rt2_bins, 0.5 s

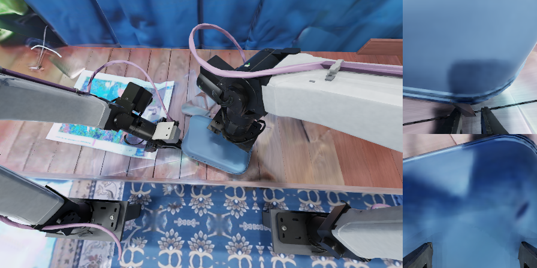R 222 -83 97, 1 0 -100, -51 -86 -1, 62. L 216 75 22, -17 -76 -63, -98 16 7, 13. Camera 59 -21 529, 36 4 -93, 5 -100 -2

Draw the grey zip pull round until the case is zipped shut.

0 128 128 133 128 128 128 80 122 128 129 126 128 151 220
